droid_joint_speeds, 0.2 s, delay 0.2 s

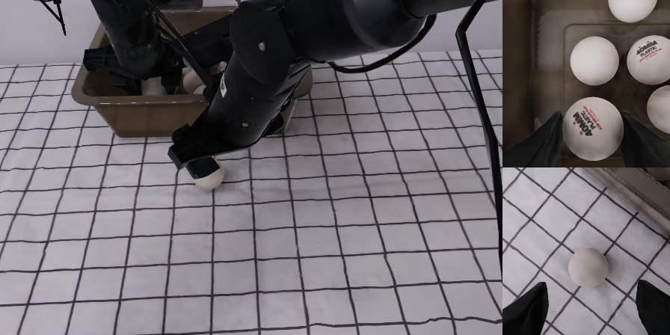R joints 40 113 -75 -1 27 1, 358 16 76, 34 30 -89, 66 -75 0, 62. L joints -24 132 -107 10 48 -28, 504 112 53, 35 1 -94, 0 -100 -2, 39. Camera -16 -33 443, 69 2 -73, 0 -100 -3

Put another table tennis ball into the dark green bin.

[-0.01, 0.01, 0.01, 0.01, -0.02, -0.02, 0.37, -0.01, 0.07, -0.01, 0.02, -0.06, -0.04, 0.66]
